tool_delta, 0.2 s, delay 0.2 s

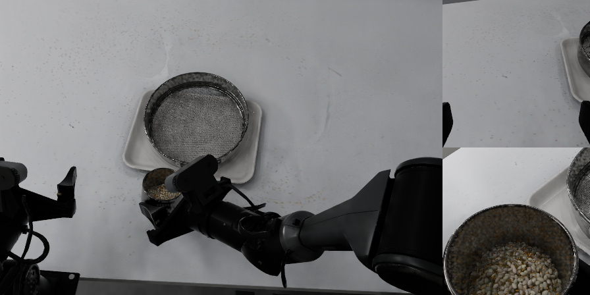R -93 647 280, -71 49 50, 68 28 68, 75. L -288 583 294, 4 43 90, 99 9 -9, 105. Camera 726, 0 87 50, 100 0 0

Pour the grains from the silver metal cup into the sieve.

R551517528495504543493 L500500500
